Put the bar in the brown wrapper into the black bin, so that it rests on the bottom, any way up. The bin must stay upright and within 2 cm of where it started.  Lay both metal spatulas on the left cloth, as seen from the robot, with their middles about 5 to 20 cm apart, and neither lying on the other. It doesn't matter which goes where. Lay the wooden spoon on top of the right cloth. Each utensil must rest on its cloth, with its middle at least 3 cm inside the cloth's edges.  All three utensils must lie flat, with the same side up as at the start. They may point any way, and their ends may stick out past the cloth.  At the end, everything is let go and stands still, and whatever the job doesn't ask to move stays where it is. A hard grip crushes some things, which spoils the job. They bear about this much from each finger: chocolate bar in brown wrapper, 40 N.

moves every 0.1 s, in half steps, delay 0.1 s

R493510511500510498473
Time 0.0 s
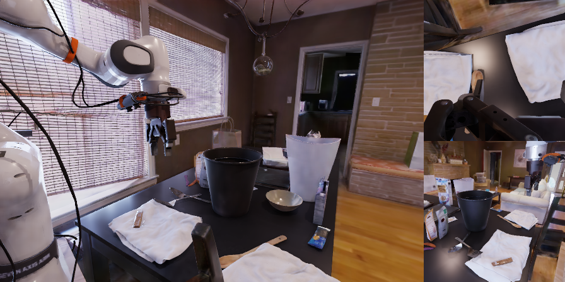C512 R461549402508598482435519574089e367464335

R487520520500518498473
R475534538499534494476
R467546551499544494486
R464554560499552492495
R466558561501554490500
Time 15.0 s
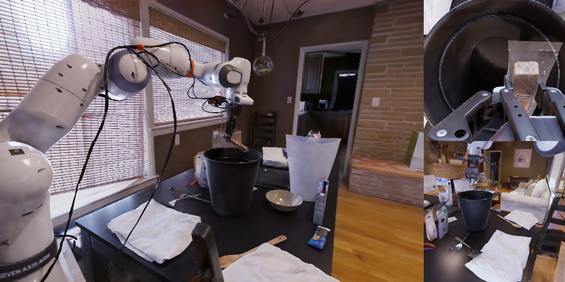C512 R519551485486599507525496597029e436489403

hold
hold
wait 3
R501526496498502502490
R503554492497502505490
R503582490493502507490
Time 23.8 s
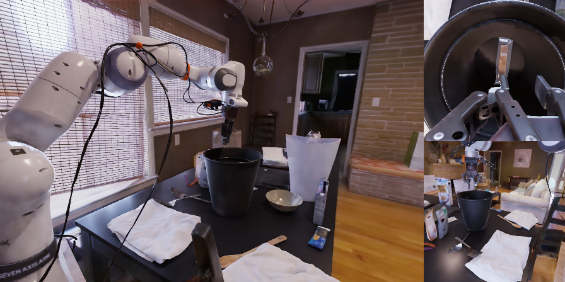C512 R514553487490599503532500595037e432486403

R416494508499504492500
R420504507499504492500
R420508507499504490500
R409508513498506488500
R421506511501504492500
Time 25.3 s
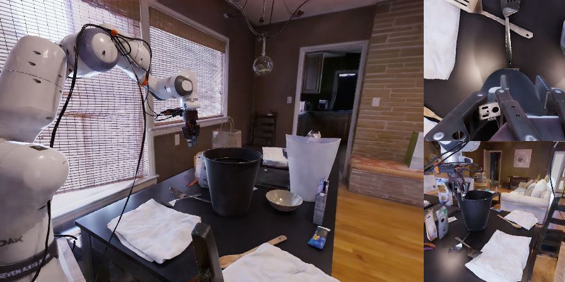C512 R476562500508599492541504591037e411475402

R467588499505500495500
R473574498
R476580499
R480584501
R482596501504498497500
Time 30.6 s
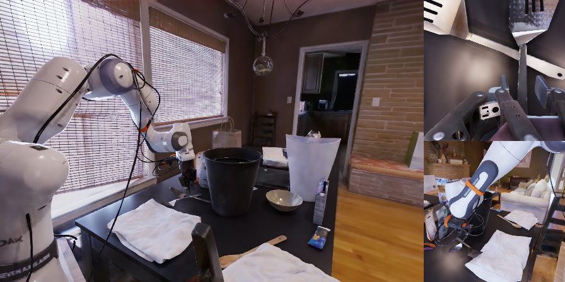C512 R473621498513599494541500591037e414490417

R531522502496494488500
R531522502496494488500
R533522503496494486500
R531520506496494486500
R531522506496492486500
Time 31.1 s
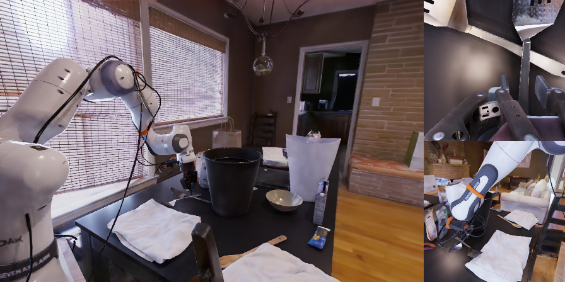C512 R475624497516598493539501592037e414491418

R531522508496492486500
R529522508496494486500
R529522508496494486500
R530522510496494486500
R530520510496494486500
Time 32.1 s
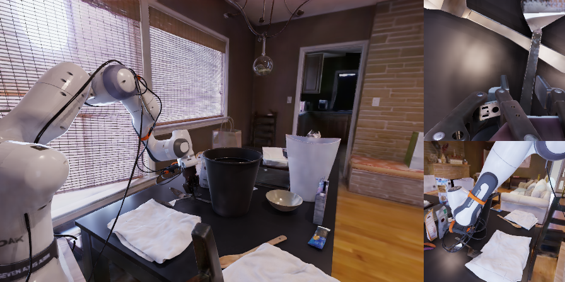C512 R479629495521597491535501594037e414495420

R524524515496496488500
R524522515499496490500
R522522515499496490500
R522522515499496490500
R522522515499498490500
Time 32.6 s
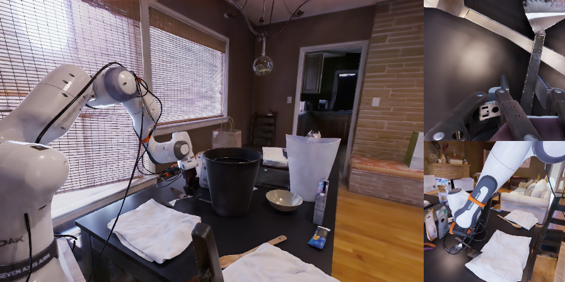C512 R480631495522597491534501594037e414496421

R522522515499498490500
R523522517499498490500
R521522517499498490500
R521520517499498490500
R500500500500500500500
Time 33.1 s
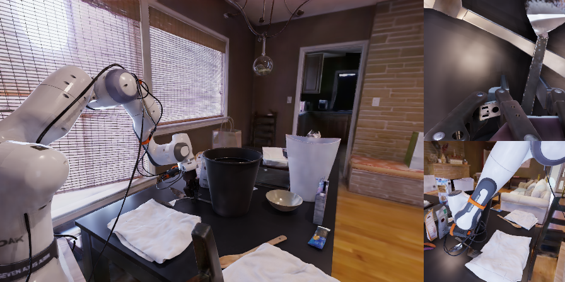C512 R480633495522597491534501594037e415497422

hold
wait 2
R500500500500500500462
R500500500500500500462
R500500500500500500466
R500500498500500500475
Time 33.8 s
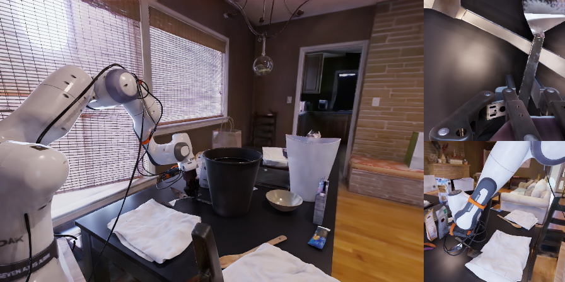C512 R480633495522597491534501594020e415497422

R500500498500500500484
R500500498500500500484
R500500498500500500484
R500498498
R488474500
R476450503
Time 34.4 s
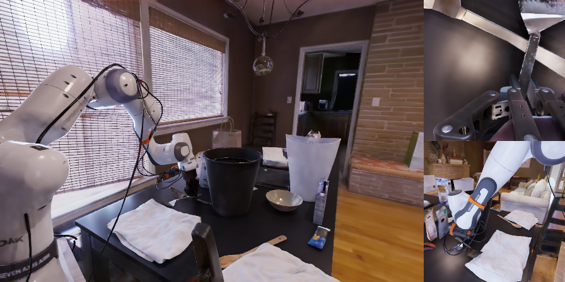C512 R480633495522597492534501594016e415496421

R453412497500504498490
R435378485498506498490
R431384457498508498490
R436402432495510497490
R445426411495510497490
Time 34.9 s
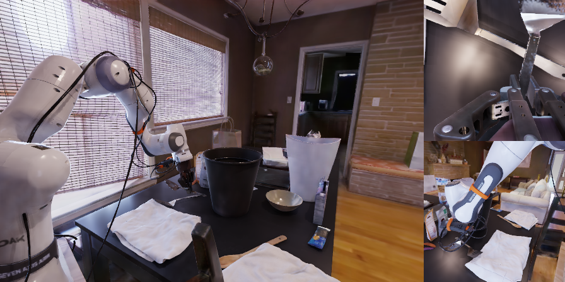C512 R471620495521598493535500594015e410487416

R462452421495510497490
R468468416497510496490
R472476415499510496490
R471480409501510496490
R478482428503508495490
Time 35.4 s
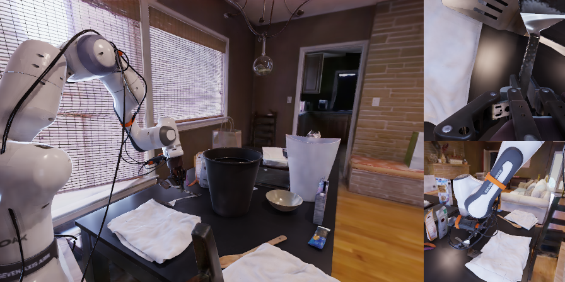C512 R463613480520597489539503592015e406476405

R477482426503508495490
R477482424503508495490
R474482417503510495490
R478482434503508495490
R478482432505508495490
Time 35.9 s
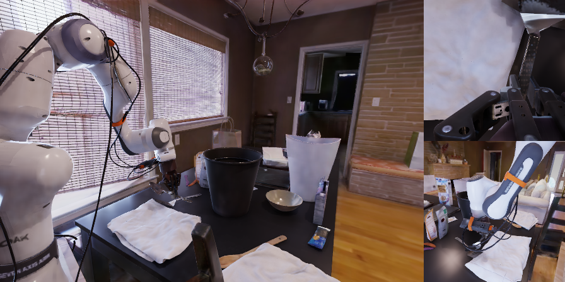C512 R458613465520597487542504591015e404470397

R478482430505510495490
R477484423505510495490
R481484438506510497490
R479484436506510497490
R478486434506510497490
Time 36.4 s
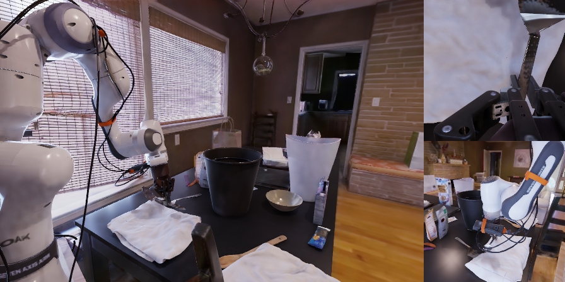C512 R453613450520597486545504589015e403465387

R477490424506510497490
R482490442506508497490
R482502444508510497490
R482516446508510497490
R484528442506512497490
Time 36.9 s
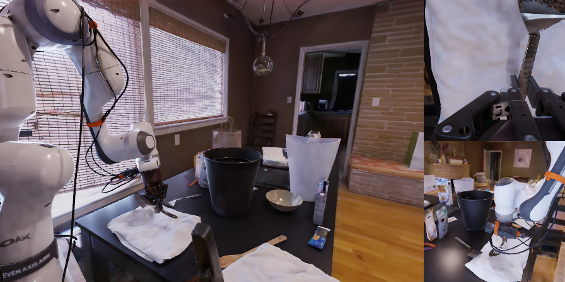C512 R448614436519597485548503588015e404462378

R491524453506510497490
R500530474506510497490
R511532494506508497490
R517536504503508495490
R523540509503506495490
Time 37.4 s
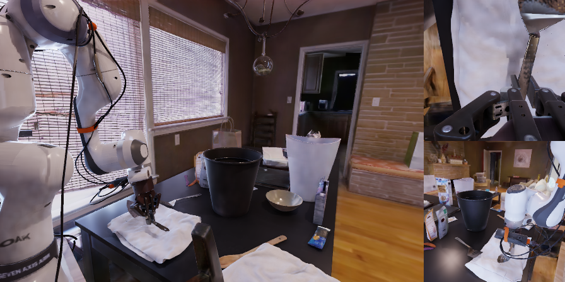C512 R442620427518597486551503586015e404462377

R527540508501506494490
R528534510501506494490
R530530512501506494490
R532524514501506494490
R533522516501504494490
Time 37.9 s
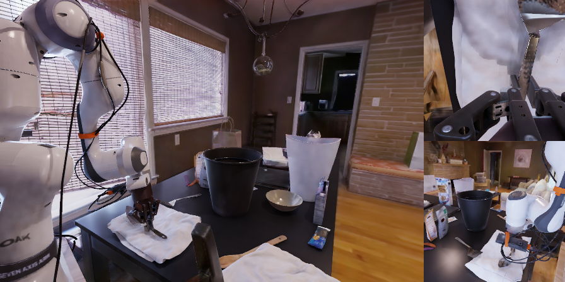C512 R441626426517598486552503585015e405464384

R535522517501504494490
R535518519503504493490
R537512521503504493490
R537508521503504492490
R537504521501504492490
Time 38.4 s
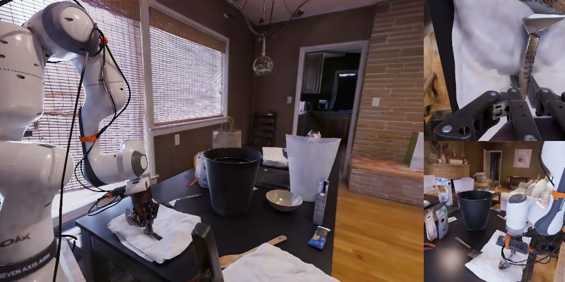C512 R441629425517598486552503585015e405466388

R535502521501504492490
R535502521501504494490
R531502518501502494490
R520504511
R509504507
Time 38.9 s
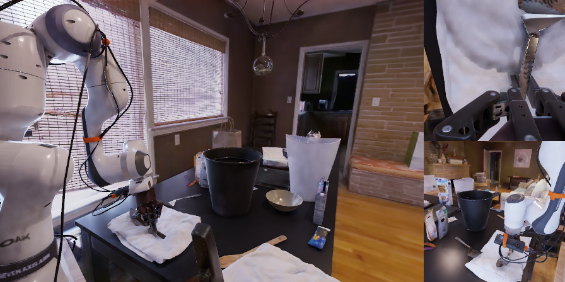C512 R445629427519597487554501584015e405466390

hold
R496500501
R494498499
R496496499
R496498499
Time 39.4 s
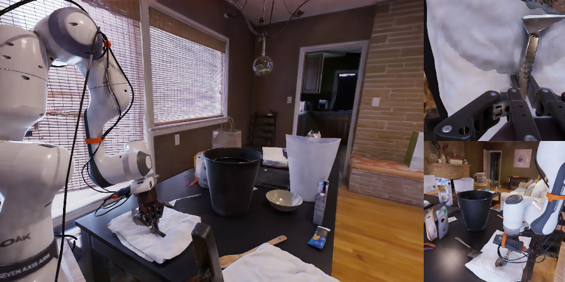C512 R446630428520597486554501584015e405467392

R497498496
R497498496
R497498496
R497498496
R495498497
R495498497
R495498497
R498496498
R498496498
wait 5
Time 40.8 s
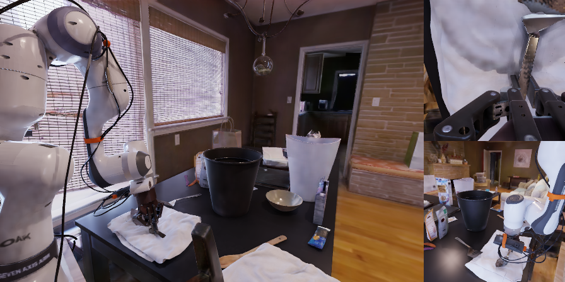C512 R445630428520597487554501584015e405467391

hold
hold
hold
R502500498498500500527
R502498500498500500527
R502498500498500500526
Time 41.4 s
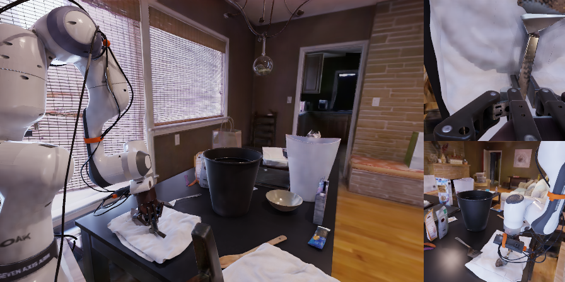C512 R445630428520597487554500584020e405467391

R502496498498500500517
R496470503498498500508
R489446508498494502500
R486412532499482506500
R484388555499472510500
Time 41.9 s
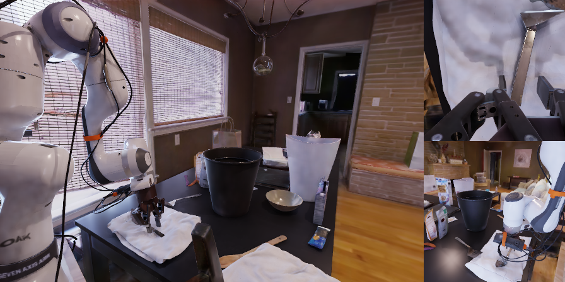C512 R445626428520597486552502585042e405465387

R491402576500462514500
R503422589500456514500
R508454572498464512500
R517480574495462511500
R520496584493458511500
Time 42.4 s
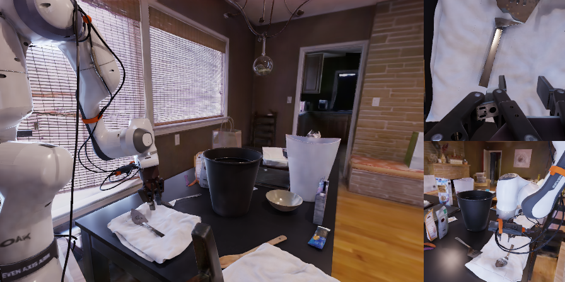C512 R445610440516598491531504595042e403460373

R521504574495464507500
R526512583495462507500
R531518589493458507500
R527520577493466507500
R531522587495464507500
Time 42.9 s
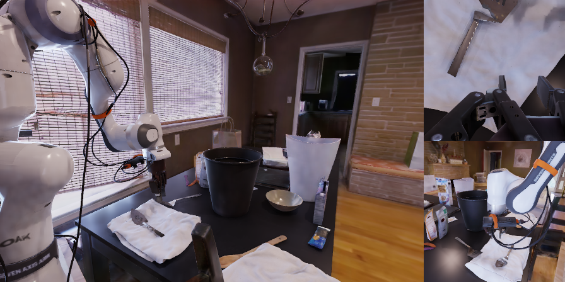C512 R448607452512599494507505600042e403462379

R531524592495460509500
R528524581495466507500
R529524587495462507500
R530524595495458509500
R524526581497466508500
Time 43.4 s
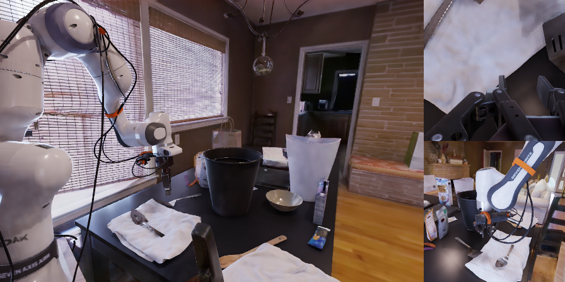C512 R453607465509600496483506598042e404466388

R525528589497464508500
R526532595497458510500
R520532582497466508500
R520538586499464508500
R520542584499464508500
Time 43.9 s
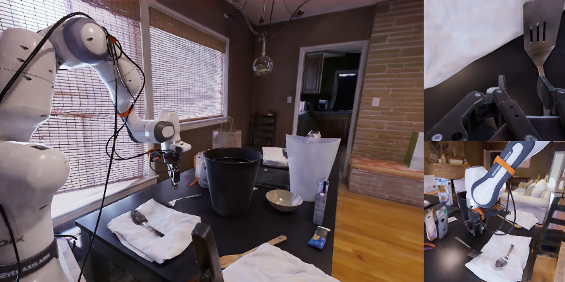C512 R458606478506600498459504591042e407470396

R516544581499466510500
R512552569499472510500
R508560555499478508500
R504562544499482506500
R499560538499486506500
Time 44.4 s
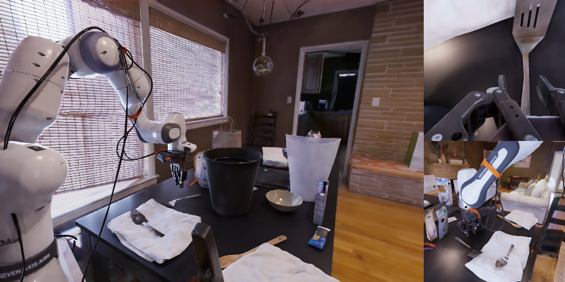C512 R461610487503600499443503582042e411476403

R497554535501488506500
R497550533501490506500
R497548533503492506500
R498548531503492506500
R498548531503492506500
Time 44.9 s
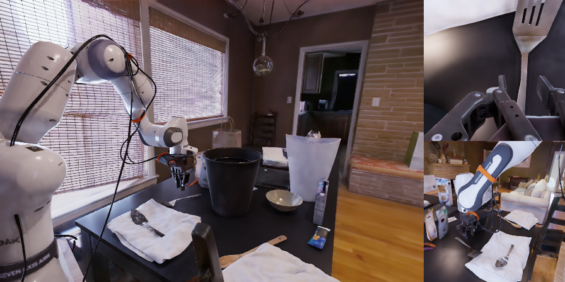C512 R462614489502600499436502577042e414479406

R498542529503496504500
R496538527
R493534525
R493532523
R493530523
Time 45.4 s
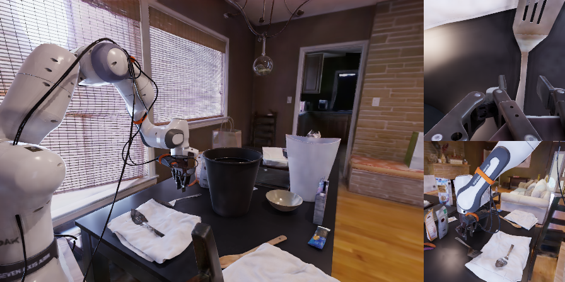C512 R462616490501600499434502575042e415481408

R497528521
R500522514
R501512508
R503502504
R500494500
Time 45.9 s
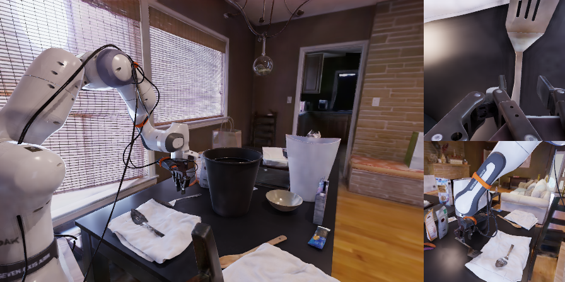C512 R461621493500600499435500576042e416484410

R498492498
R497494496
R495494495
R497494494
R497494494
R497494494
R497494494
R497496494
R497498492
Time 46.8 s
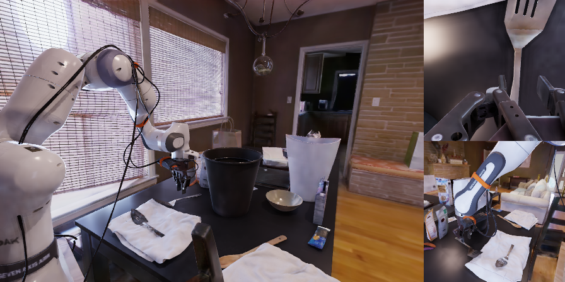C512 R462620494500600500435500576042e416484410

R495500493
R497500492
R497500494
R497500496
hold
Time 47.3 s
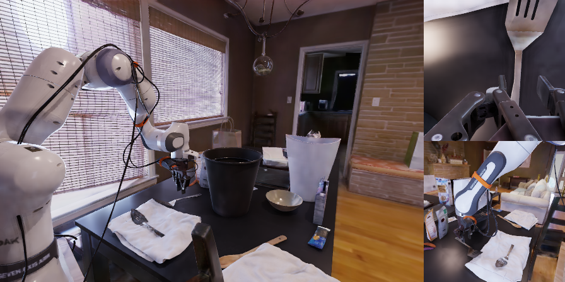C512 R461620493500600500435500576042e416483410

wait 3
R500518502
R500536502
R500538502
R503546506
R505548509
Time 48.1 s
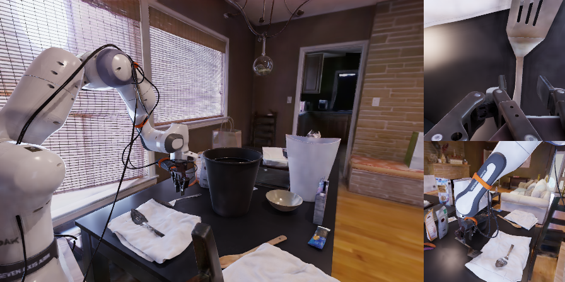C512 R460622492499600499434501576042e416484410

R508548511
R508546513
R508542515
R508540515
R508536517
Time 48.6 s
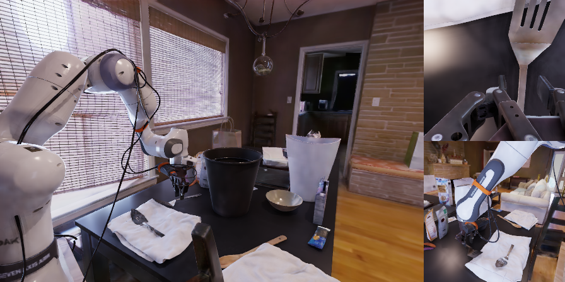C512 R460627491499600498434501575042e417486412

R510536517
R511532519
R511526519
R511522519
R511518521
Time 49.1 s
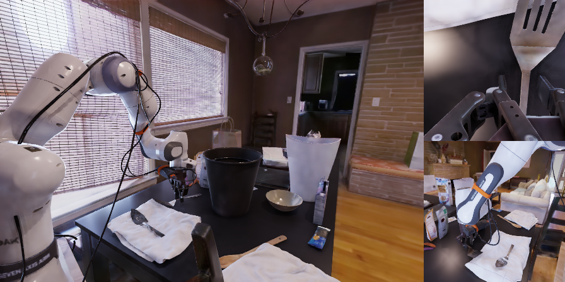C512 R459630491499600498434501575042e417488414

R511516521
R511516521
R510516517
R508514513
R505508507
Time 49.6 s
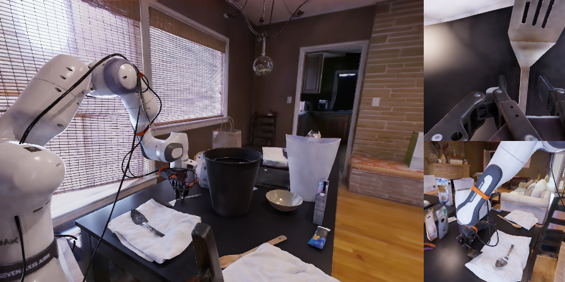C512 R460632492500600499435500576042e418489414

R503502504
hold
R498496500
R498496498
R497496496
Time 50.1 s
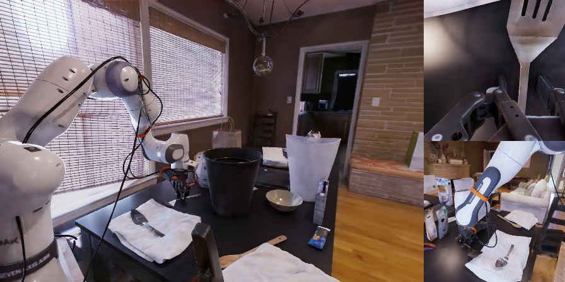C512 R461633494500600500435500576042e418490415

R497496496
R499496496
R499496496
R499496496
R497496496
R497498496
R497498496
R497498496
R497498496
R497498496
R497498496
R497498496
R497498496500498500460
R497498496500498500460
R497498496500498500462
R499498496500500500471
R500498498500500500480
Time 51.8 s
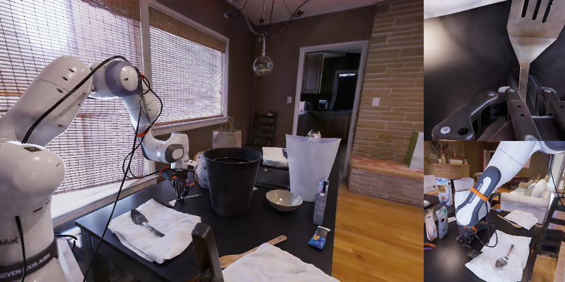C512 R461633493500600500434500575016e418490415

R500498500500500500487
R498470502500504500487
R496442503500508500487
R487398496500520500490
R480364487498530500490
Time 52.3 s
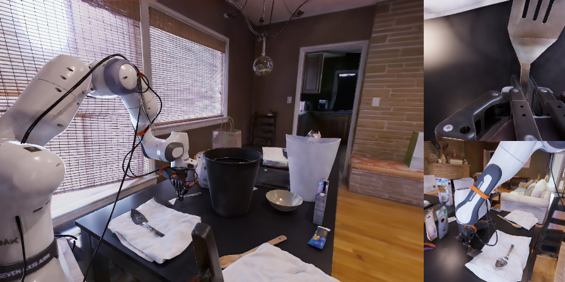C512 R461629494500600500435500576013e417488413

R470372462498544500490
R465392440498552498490
R462436419498558498490
R460468407498560498490
R464490402498560498490
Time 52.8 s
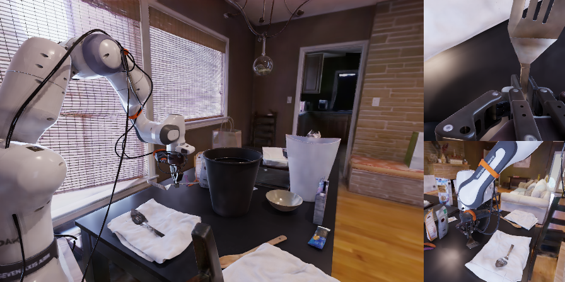C512 R456610487499600500457499590013e411475402

R471498407500560498490
R480500414501562496490
R488498419501562496490
R495496422503562495490
R501496425503562495490
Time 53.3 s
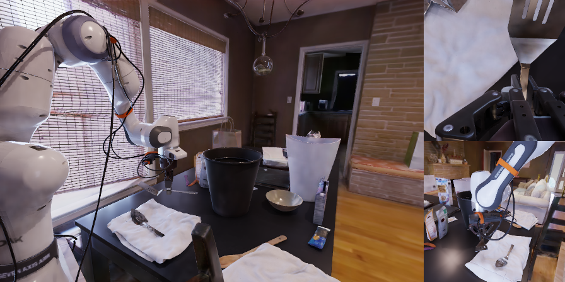C512 R451611469498600498491502600013e407469393

R508500428503562495490
R512504430503562495490
R516524439503560495490
R515542447503558495490
R512538468503544495490
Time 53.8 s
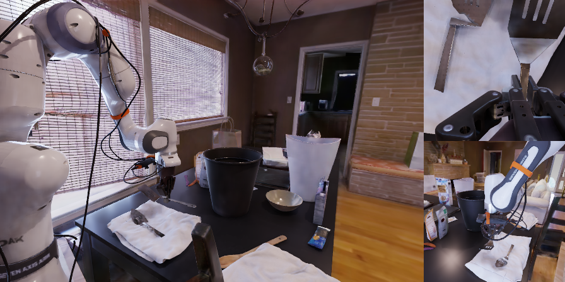C512 R452613454498600498527503596013e407465387

R510546488503532493490
R513548504503524493490
R516552512501520494490
R514552516501518496490
R515548518501514496490
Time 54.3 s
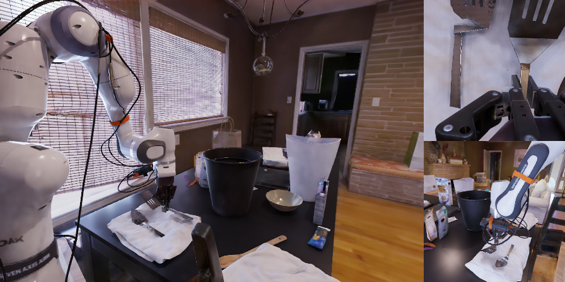C512 R451621449498600499543502590013e408467389

R515540520501512496490
R519534520501510496490
R521530521501510496490
R522528523501510496490
R522528523501510496490
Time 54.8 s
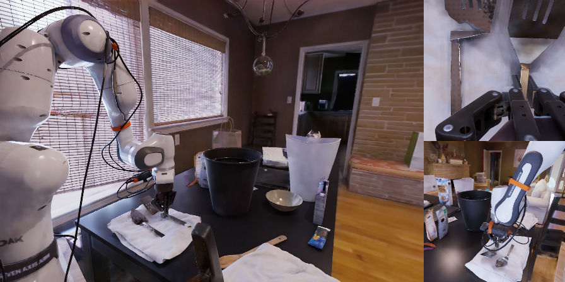C512 R451626448498600499547502588013e409469394

R522524525501510496490
R522520525503508495490
R522516527503506495490
R520512525503506495490
R520510525501504496490
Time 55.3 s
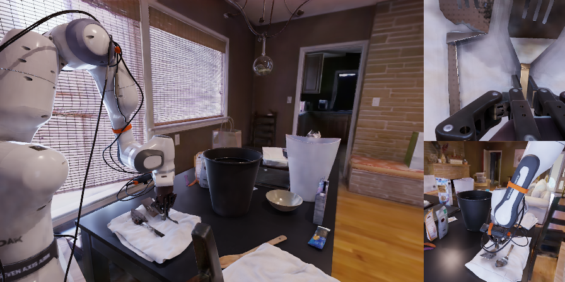C512 R451628448498600499549502587013e409471396

R520508525501504496490
R517508522
R512508514
R507506507
R502504502
